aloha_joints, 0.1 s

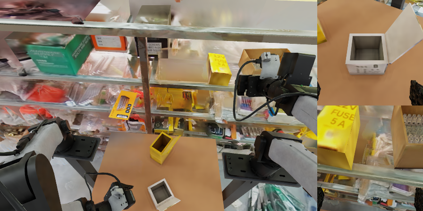R joints -3 38 17 -12 -12 -7, 265 -294 431, 83 15 -54, 17 -99 0, 94. L joints -147 144 39 14 -61 -92, -107 67 174, 49 -72 -50, -83 -56 0, 93. Camera -245 -33 851, 65 8 -76, 13 -99 0
[-2.560, 2.517, 0.680, 0.239, -1.057, -1.598, 0.99, -0.060, 0.658, 0.301, -0.217, -0.204, -0.127, 1.00]

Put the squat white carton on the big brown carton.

[-2.560, 2.517, 0.680, 0.239, -1.057, -1.598, 1.00, -0.060, 0.658, 0.301, -0.217, -0.204, -0.127, 1.00]
